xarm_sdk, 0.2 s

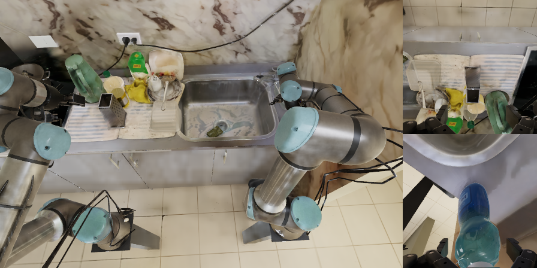R 422 -507 358, -43 -38 -82, 66 -75 0, 88. L 378 443 650, 48 0 -88, 0 100 0, 88. Camera -122 -4 1257, 50 -2 -86, -5 -100 -1
right.set_servo_cartesian([422.0, -507.2, 358.5, 179.9, 34.8, 41.1])
right.set_gripper_position(850)
left.set_servo_cartesian([377.6, 443.1, 650.3, -179.8, 28.5, -179.6])
left.set_gripper_position(850)

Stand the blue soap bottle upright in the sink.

right.set_servo_cartesian([422.0, -506.9, 358.5, 179.9, 34.8, 41.1])
right.set_gripper_position(462)
